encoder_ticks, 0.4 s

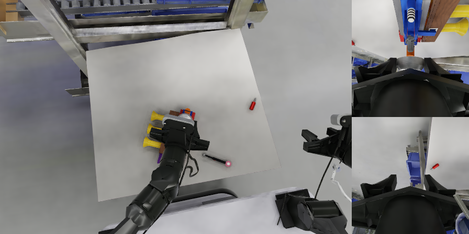R joints -11 47 -43 2 57 -3, 208 -326 151, 57 -7 -82, 11 99 -1, 57. L joints -51 88 -51 70 21 -86, 315 25 110, 72 -36 -60, 42 91 -3, 48. Camera 161 84 750, 27 -6 -96, -19 -98 1
1926,2582,1554,2067,2696,2013,57,1466,3044,1472,2843,2287,1064,48

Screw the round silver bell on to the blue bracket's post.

1926,2582,1554,2067,2696,2013,56,1458,3054,1523,3066,2287,833,3
